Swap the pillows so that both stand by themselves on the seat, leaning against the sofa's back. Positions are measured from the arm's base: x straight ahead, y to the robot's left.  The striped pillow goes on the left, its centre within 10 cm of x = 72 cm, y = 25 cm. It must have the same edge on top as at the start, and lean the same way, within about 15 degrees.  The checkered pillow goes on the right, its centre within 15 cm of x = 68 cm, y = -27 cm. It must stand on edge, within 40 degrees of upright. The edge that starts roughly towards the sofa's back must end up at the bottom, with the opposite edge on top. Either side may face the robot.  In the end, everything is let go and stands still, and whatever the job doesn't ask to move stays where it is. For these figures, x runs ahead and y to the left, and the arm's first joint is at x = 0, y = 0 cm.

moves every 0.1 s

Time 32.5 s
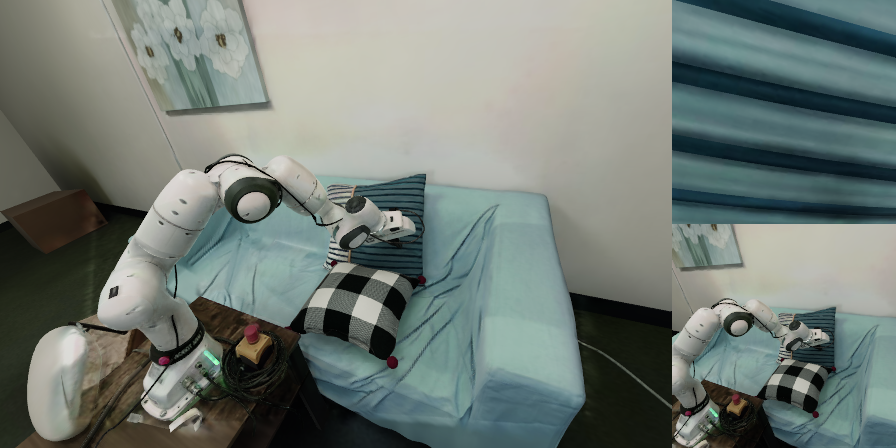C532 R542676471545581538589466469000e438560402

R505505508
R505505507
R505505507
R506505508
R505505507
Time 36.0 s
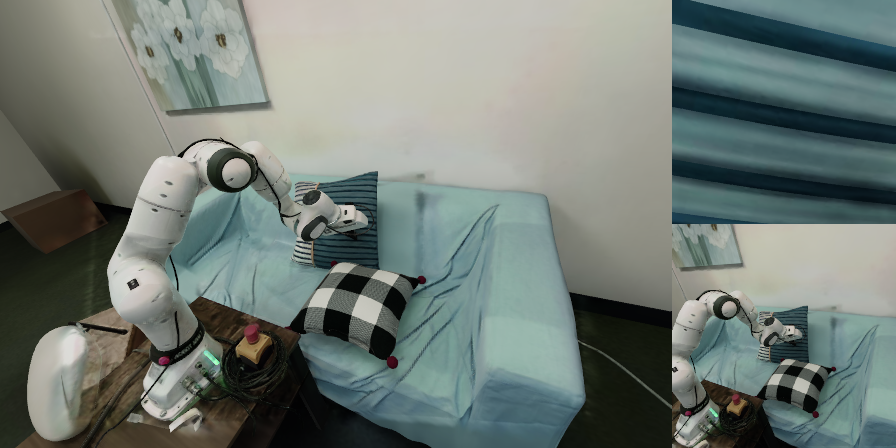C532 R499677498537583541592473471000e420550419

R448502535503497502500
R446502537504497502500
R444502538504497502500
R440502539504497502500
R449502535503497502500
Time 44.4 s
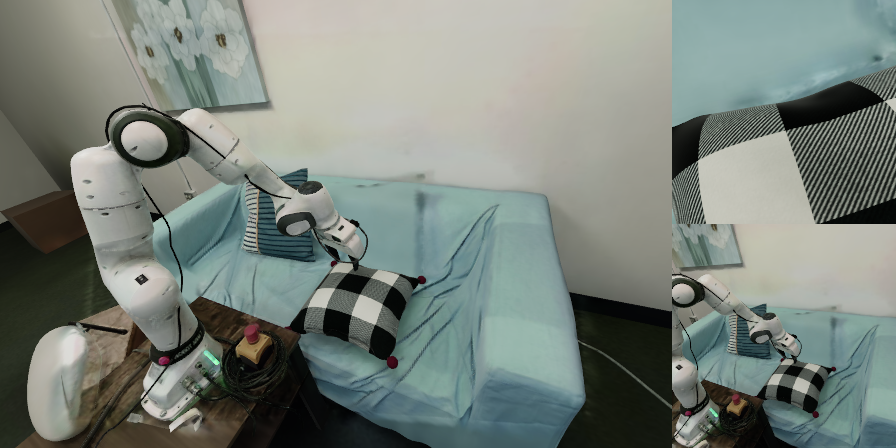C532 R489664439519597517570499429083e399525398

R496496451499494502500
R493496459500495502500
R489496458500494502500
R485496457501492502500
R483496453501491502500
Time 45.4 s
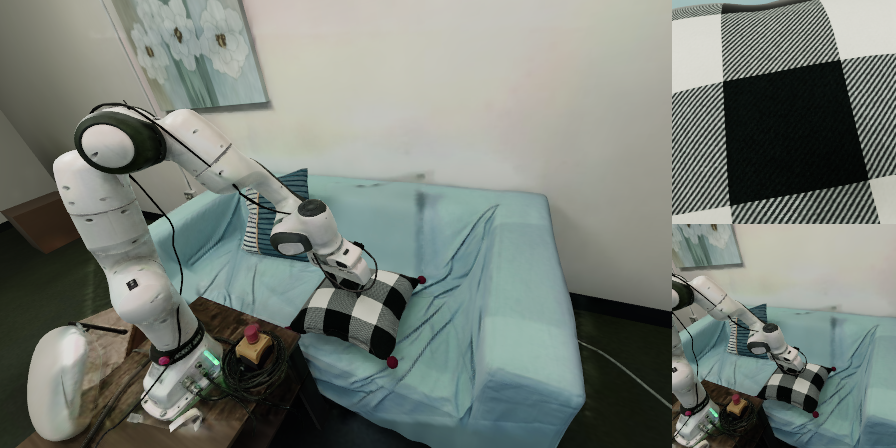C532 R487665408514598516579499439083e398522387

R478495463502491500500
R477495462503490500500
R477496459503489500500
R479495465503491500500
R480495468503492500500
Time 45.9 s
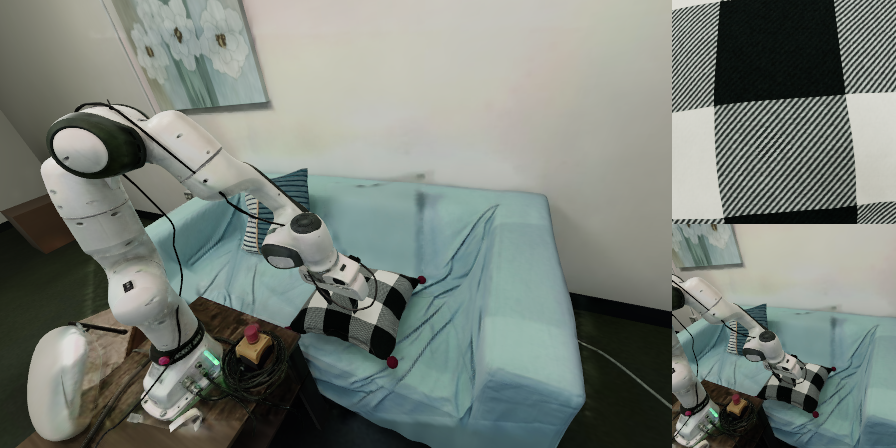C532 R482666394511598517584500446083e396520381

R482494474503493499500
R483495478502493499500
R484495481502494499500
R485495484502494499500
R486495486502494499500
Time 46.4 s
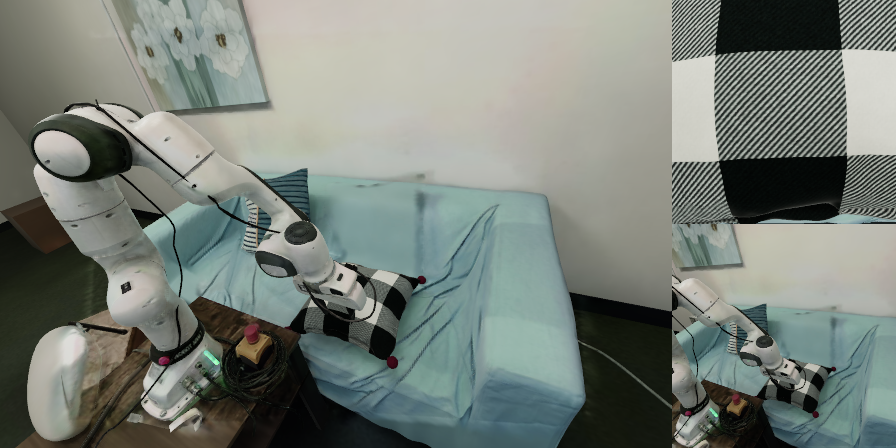C532 R480666387510598518587500451083e394519378

R487495488502495499500
R487495488502495500500
R488495489502495500500
R488495488502495499500
R489495490502496499500
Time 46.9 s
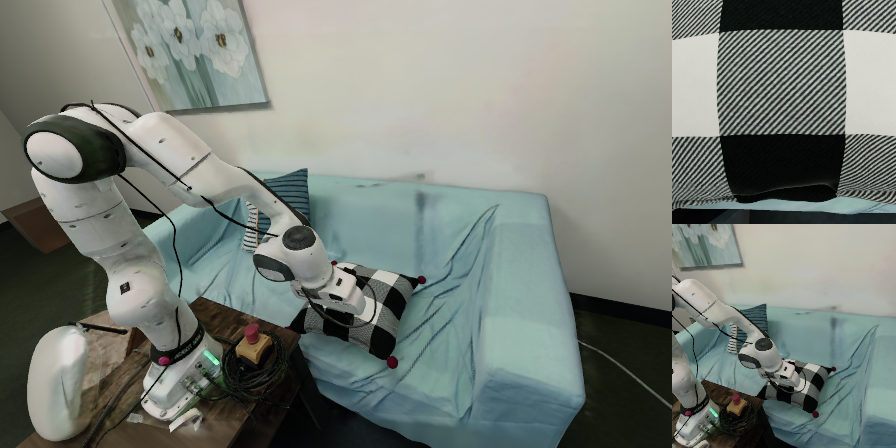C532 R478666383510598518588500453083e393519377

R489494493502497499500
R490494496502497499500
R490494498502497499500
R491495498502497499500
R491495498502497499500
R491495498502497499500
R491495498502497499500
R491495498502497499500
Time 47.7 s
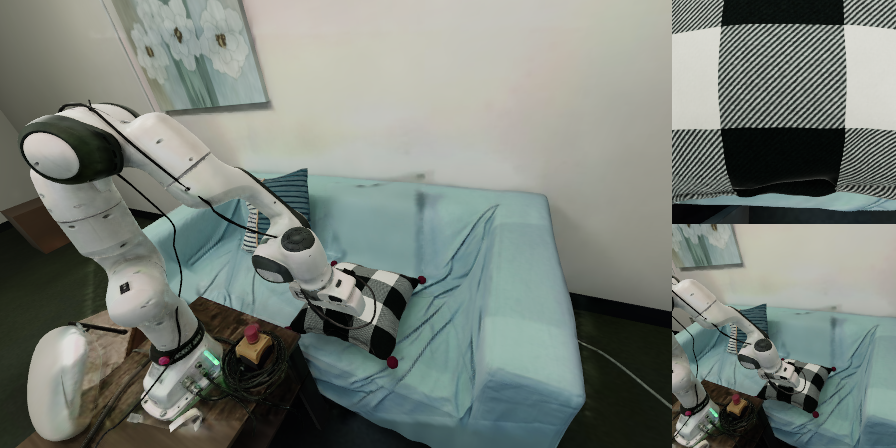C532 R478666382509598519589500454083e393519376

R491495498502498499500
R491495498502498499500
R491495498
R491495498
R491495498
R491495498
R492495498
R494496500
R496497501
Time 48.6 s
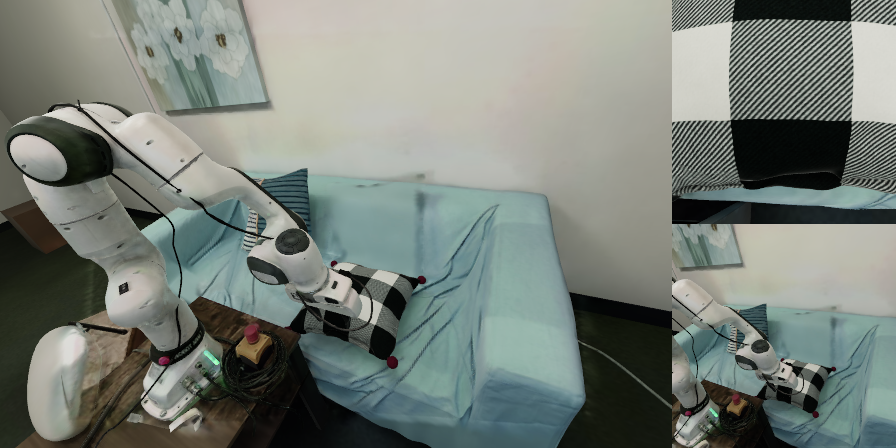C532 R476665381510597520589500455083e390518374

R499499502
R500500502
R501501502
R501502502
R501502502
R502502502
R502502501
R502502501
R498514494502500499500
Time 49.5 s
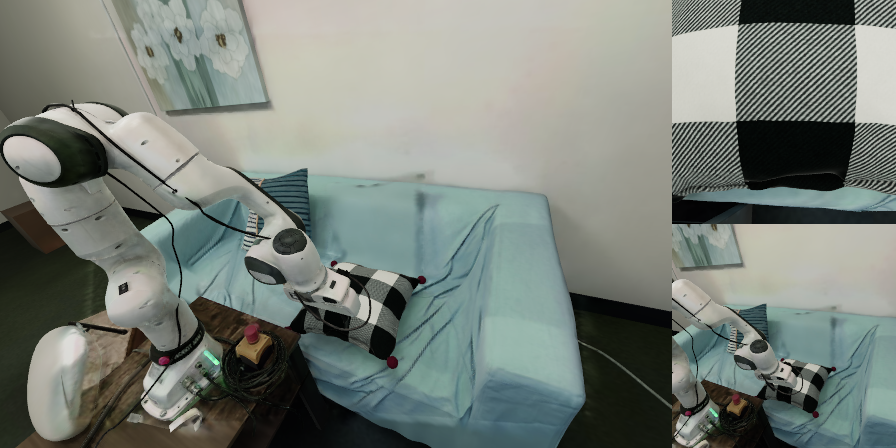C532 R475665381510597521590500456083e390518374

R494527487504500498500
R492534483504500498500
R493543477503501498500
R494549474502501498500
R497548477501500498500
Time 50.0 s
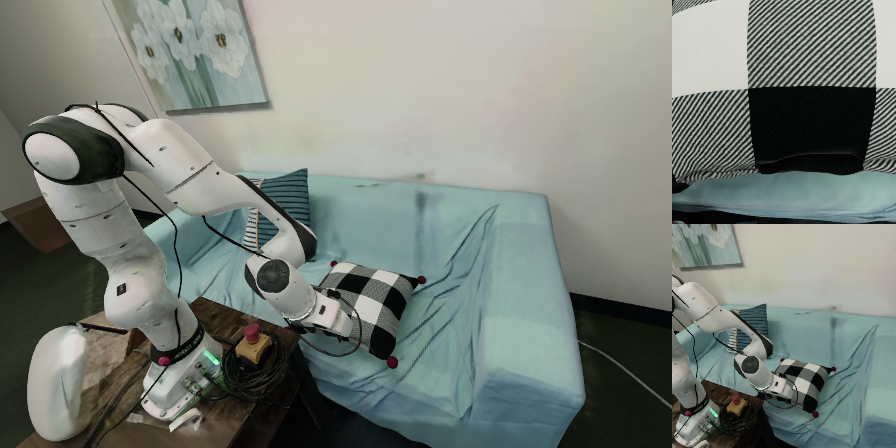C532 R469674377515594531589501455083e396520377

R501551481501500498500
R505554485502500498500
R507551488502500499500
R508556491502500500500
R509559494502500500500
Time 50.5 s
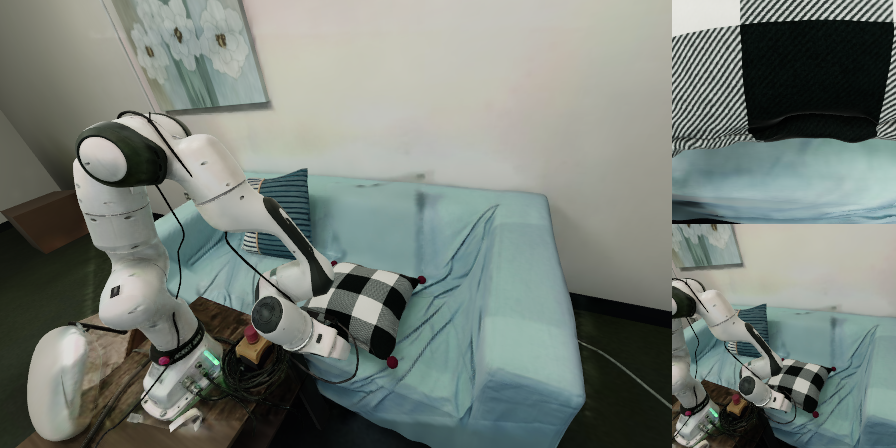C532 R468687374519591537589500455083e411527380

R508555496
R507558496501500500500
R506561497501500500500
R505556497
R509554506502499500500
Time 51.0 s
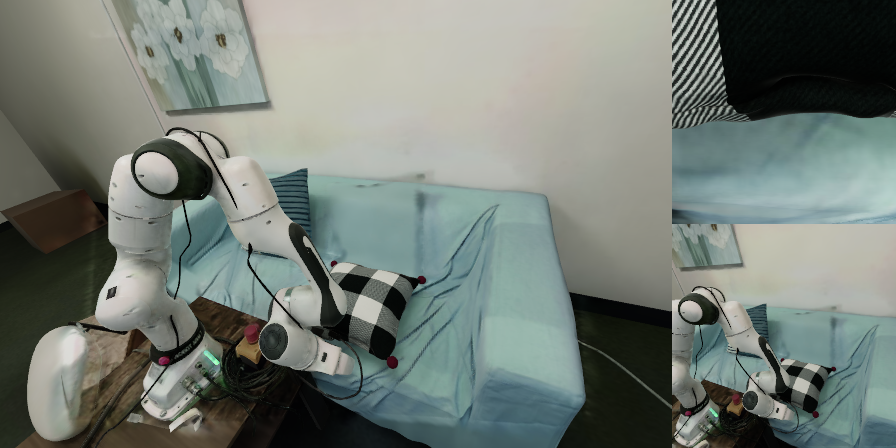C532 R470702375522588542589500455083e425537383

R513551517504499499500
R511540515
R513532522502499500500
R514524528503499500500
R513519525
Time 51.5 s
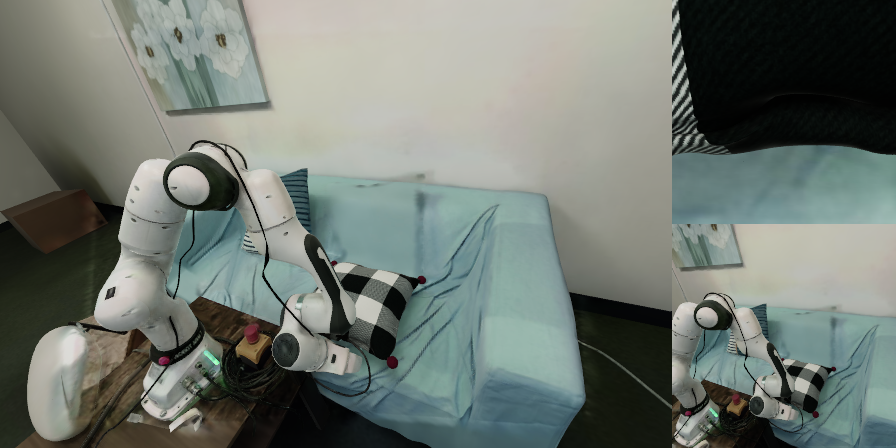C532 R475709384524584549590500457083e432545385

R514517529503499499500
R514518533504500499500
R510518529503500500500
R511519533503499500500
R512520537504499500500
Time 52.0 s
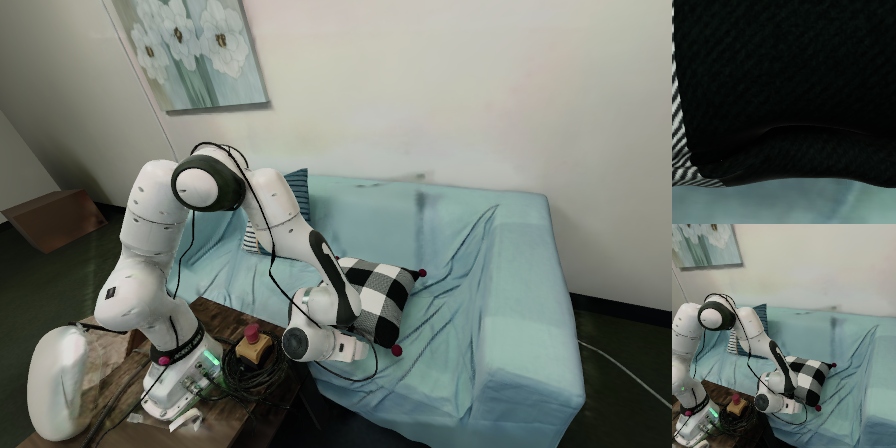C532 R482708395527579555591499458083e433546386

R510520532503499500500
R511519535503499501500
R512518538503499501500
R509518533
R509510535501501502500
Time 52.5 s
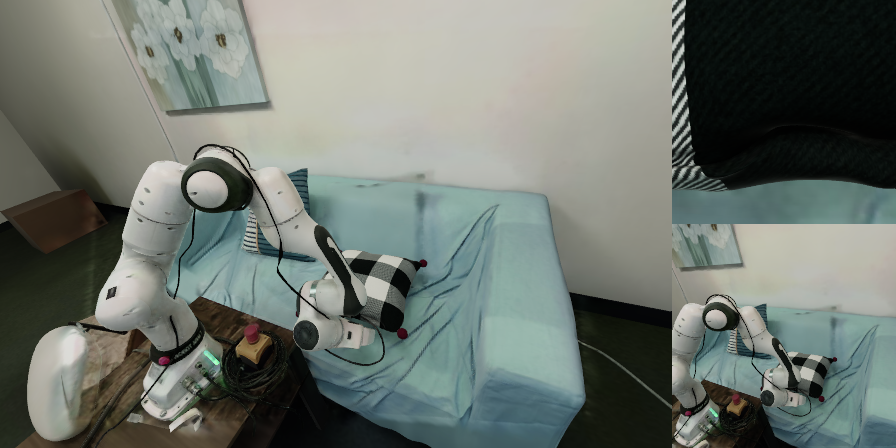C532 R488707408529574561591498460083e434548389

R509501537501502502500
R509491539500503503500
R508481540499504504500
R508474539497504504500
R508469537496505504500
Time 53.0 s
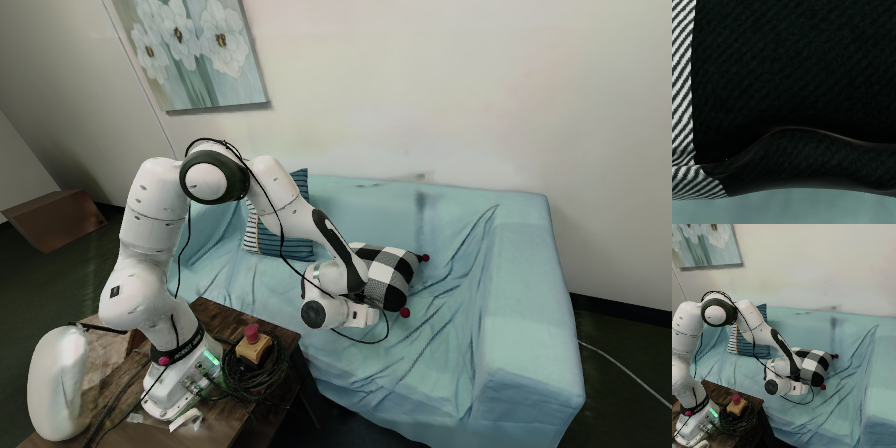C532 R494698421530571564591499459083e430544393

R507468537496505504500
R506469536496506504500
R505470535496505504500
R505471534496505504500
R506471531496504504500
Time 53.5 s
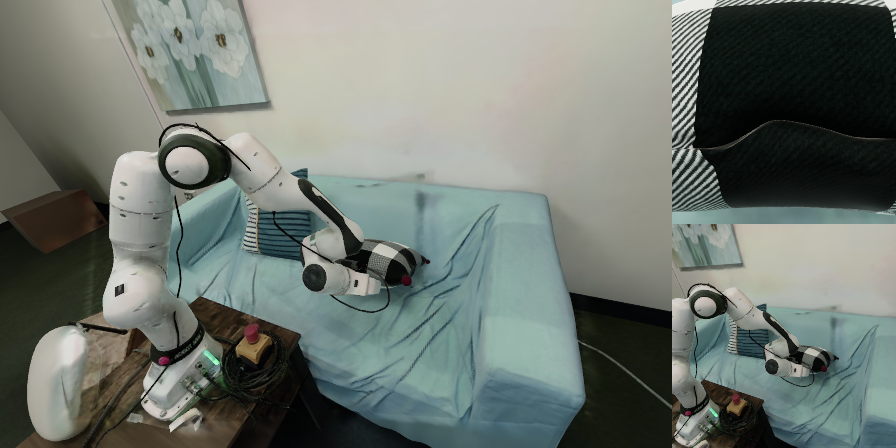C532 R500682435533571562589498455083e420536395

R506470529496503505500
R507469531496502505500
R510468534496502504500
R511470537496502504500
R512471539496502503500
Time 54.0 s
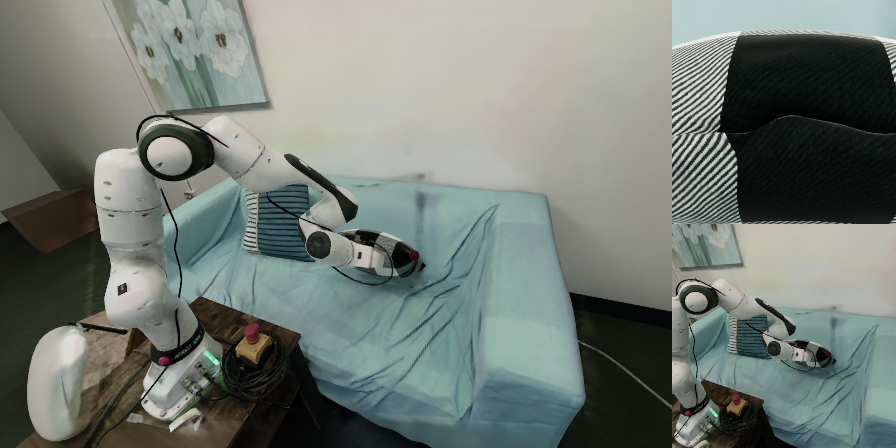C532 R505665445532572562589499455083e413531395

R513474540496502503500
R514476540496502503500
R515478541496503504500
R516479542496503504500
R518482544495503503500
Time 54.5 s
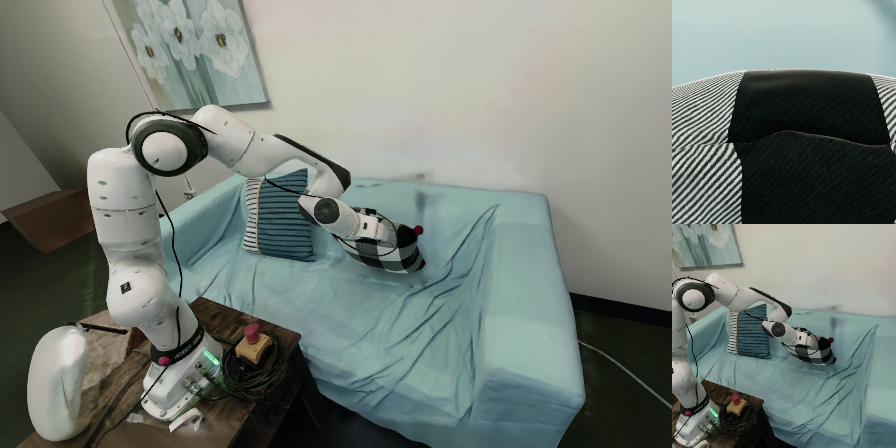C532 R511650458531573562590500456083e409529396

R519484546495503503500
R519488547495503503500
R520492547495503502500
R518502537496504502500
R521507538496504502500
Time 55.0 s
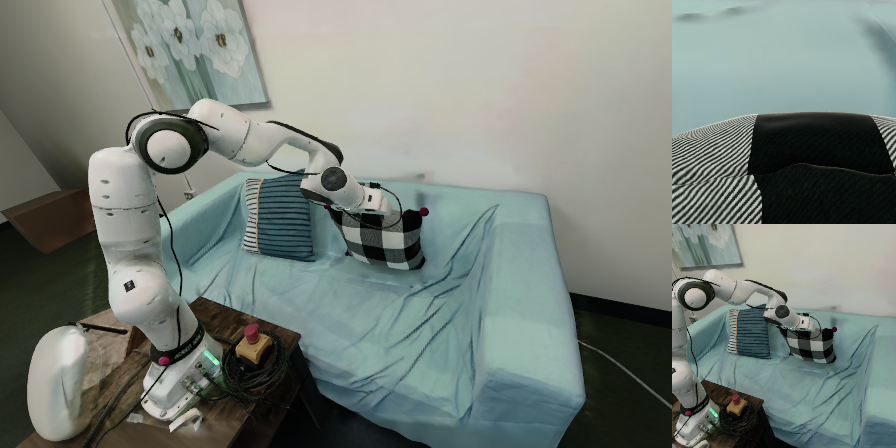C532 R517638472529574561590501456083e408530399

R523510540495504502500
R521513535495503502500
R522514541495503502500
R523516545496503502500
R521518541496502502500
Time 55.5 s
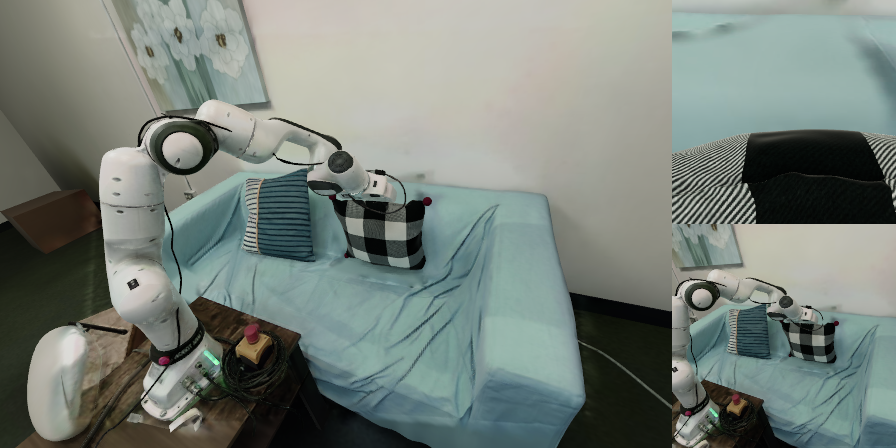C532 R523633482530575558589500454083e410533404

R520521541497502502500
R519523539497501502500
R517525536497501503500
R514526531497501502500
R512526529497501502500
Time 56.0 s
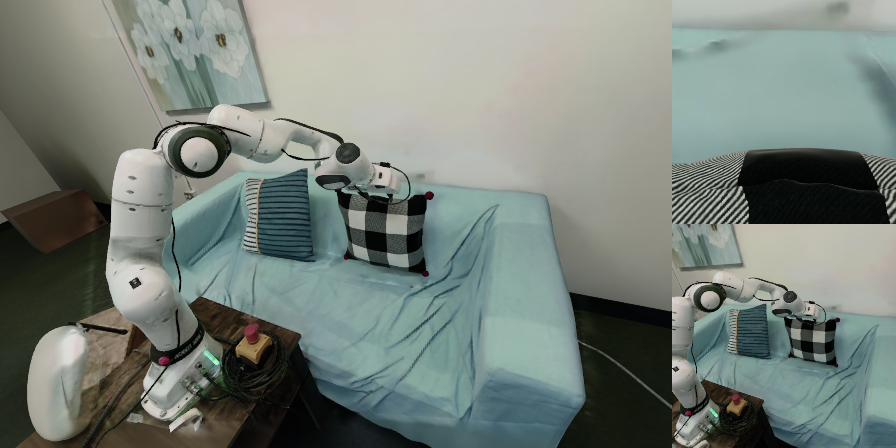C532 R529632491530575558589500454083e414538409

R510527526497501502500
R508526525497501502500
R507526523497501502500
R506526522497501502500
R505526522497501502500
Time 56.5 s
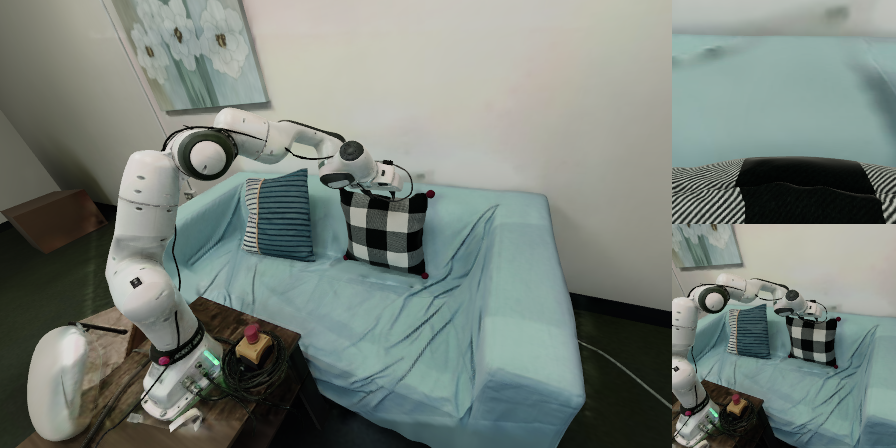C532 R532632496530576558589500454083e416541412

R505526522497501502500
R503526519497501502500
R502526517497501502500
R500526514497501502500
R499525513497501502500
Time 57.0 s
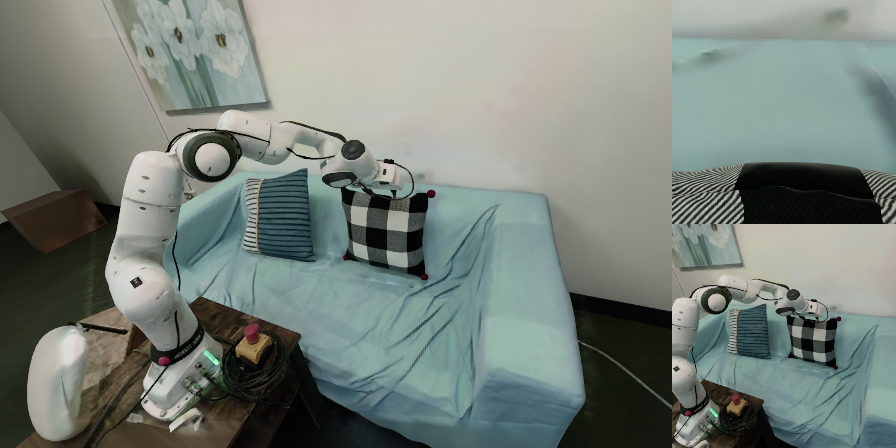C532 R533632498531575558589500454083e417543413

R499525512497501502500
R499525512497501502500
R498525512497501502500
R498525512497500502500
R498525511497500502500
R499523509497500502500
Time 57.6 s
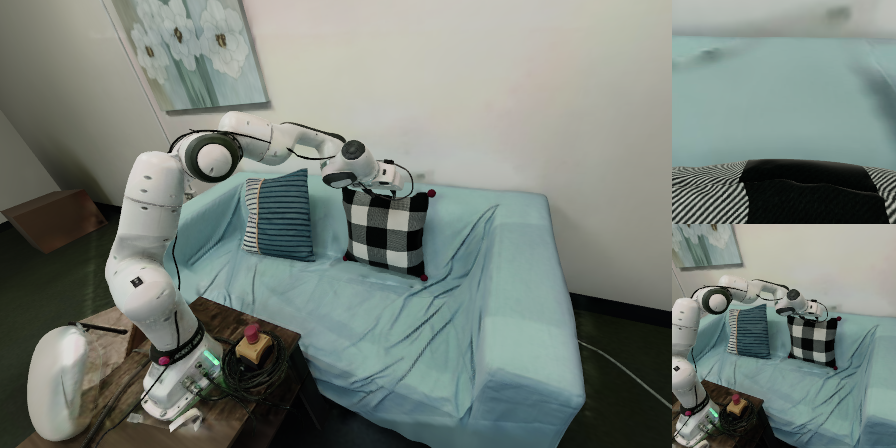C532 R533633499530576557589500454083e417544414

R499521507497501502500
R499520507497501502500
R498519507498500502500
R498519507
R498520506
R498520506
R498520506
R498520506
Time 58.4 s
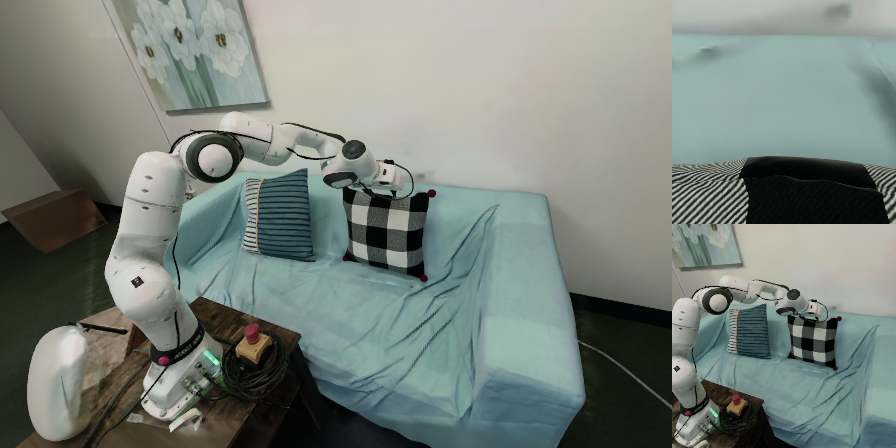C532 R533634499530576557589500453083e417544415

R498519506
R499517506
R500512505
R500507504
R500504503
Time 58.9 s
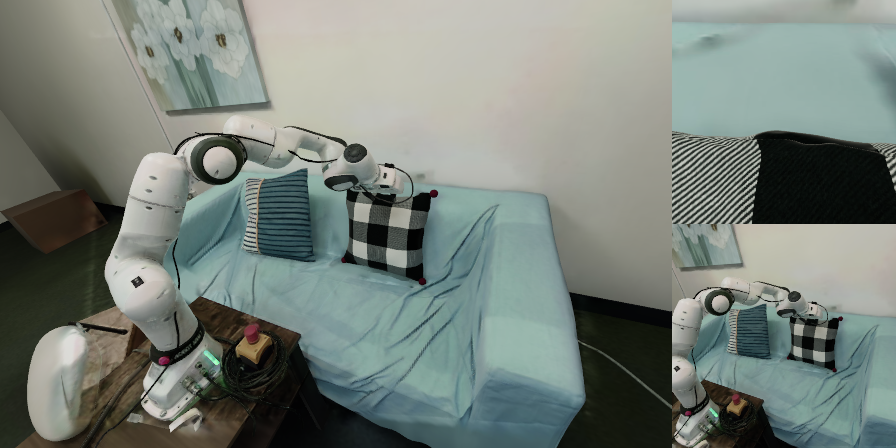C532 R533638500529577556589500454083e418546416

R500503503
R500503502
R500504502
R499504502
R499504502
R493502489
R486500475
R485500474
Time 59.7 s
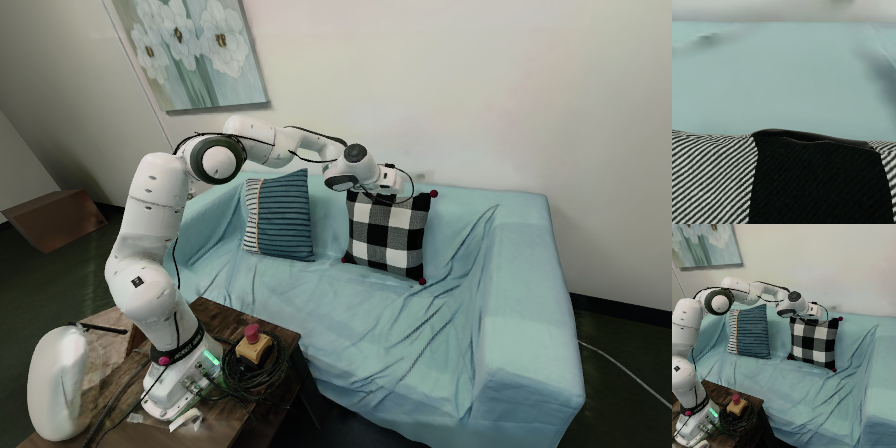C532 R533638498529578556589500454083e417545415

R478493466
R472487461
R470485461
R466481459
R463478458
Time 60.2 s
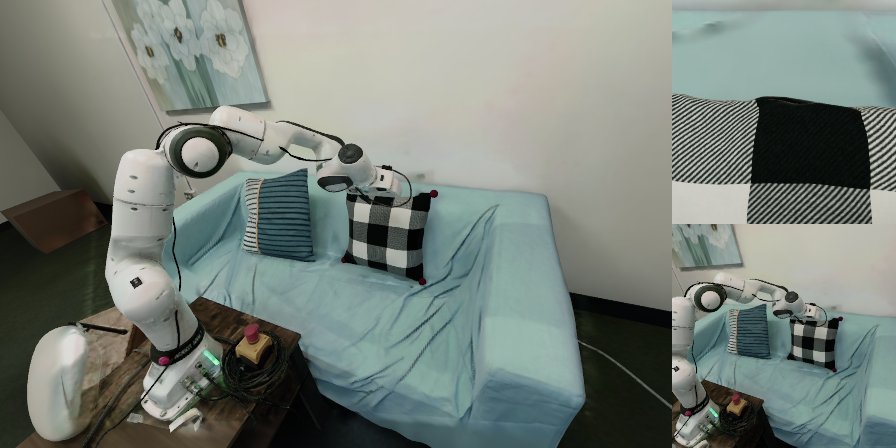C532 R528634487528578555589501454083e413537409

R462478458
R466482465
R469484468
R472487472
R475489475
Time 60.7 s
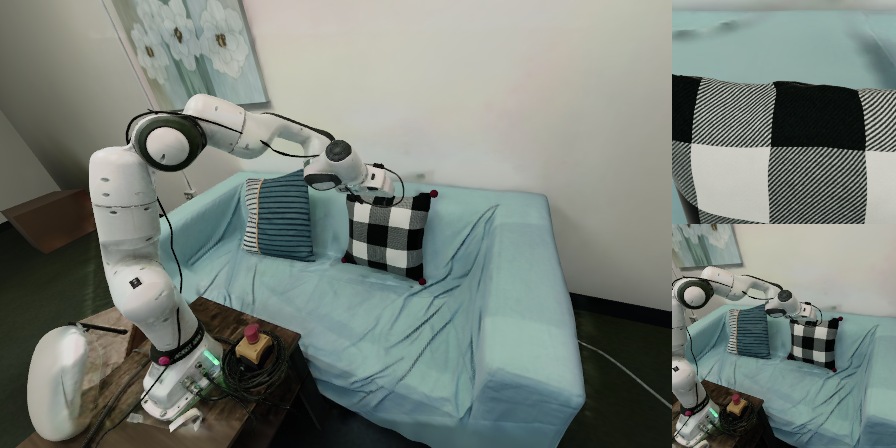C532 R520627478528578556589502454083e405529401

R478491477
R481492479
R483493481
R485494483
R486495484
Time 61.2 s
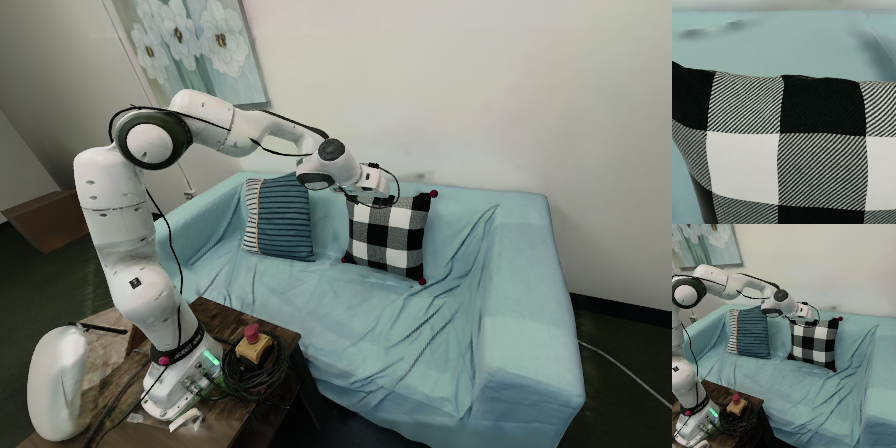C532 R516625473527578556589502454083e401526397

R487495485
R488495485
R489496486
R491497488
R492499490
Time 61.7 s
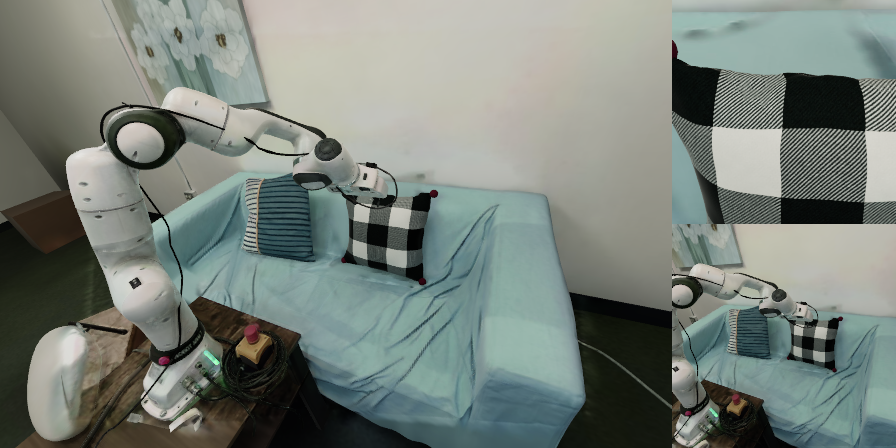C532 R514623471528578556588502453083e399524395

R493500492
R493500492
R494500493
R494499493
R494499493
R494499493
R494499493
R494499493
R494499494
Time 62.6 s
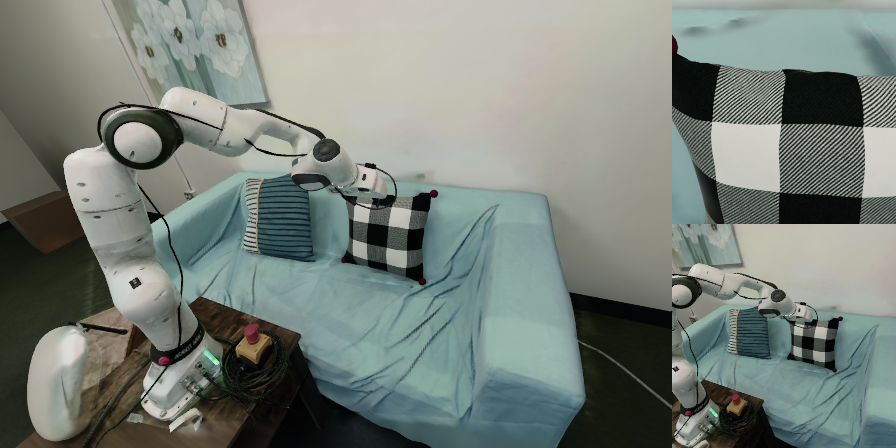C532 R513623470528578556589501454083e399524394

R495499496
R496499499
hold
hold
R501501502
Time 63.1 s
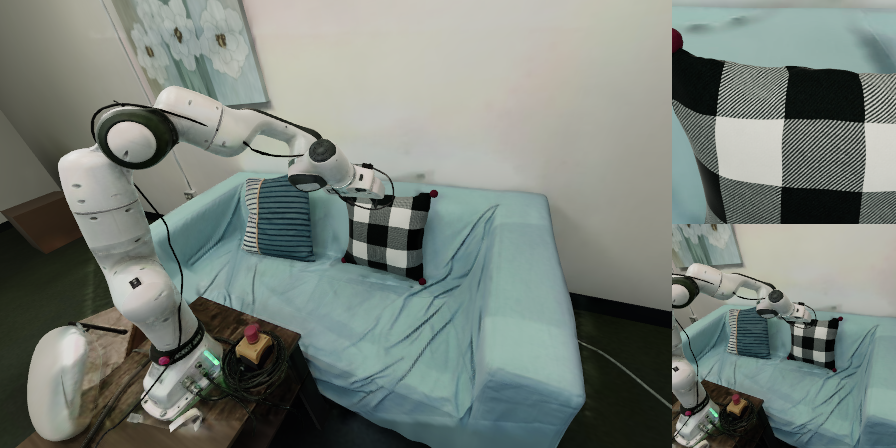C532 R512623469529578556589500454083e397523393

R502501502
R502501502
R502501501
R502501501
R502501501
R502501502
R502500502
R502500502
R502500502
R502500501
R502500501
R502500501
R502500502
R502500502
R502500502
R502500502
R502500502
R502500501
R502500501
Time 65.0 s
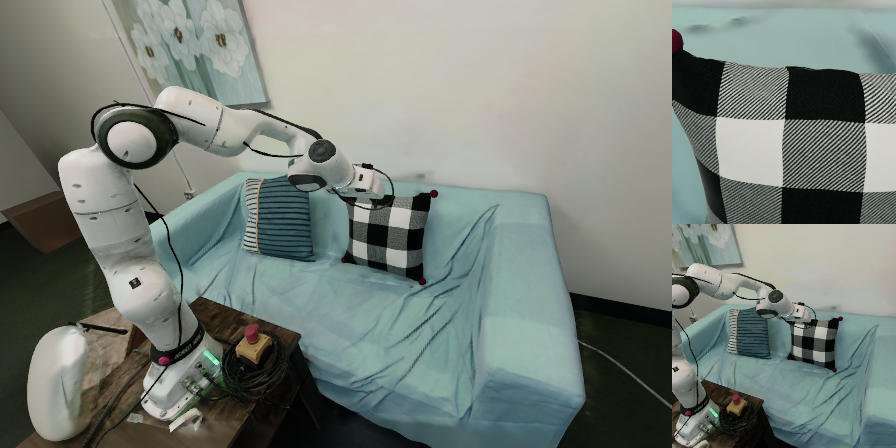C532 R511623469529578556589500454083e397523393

done
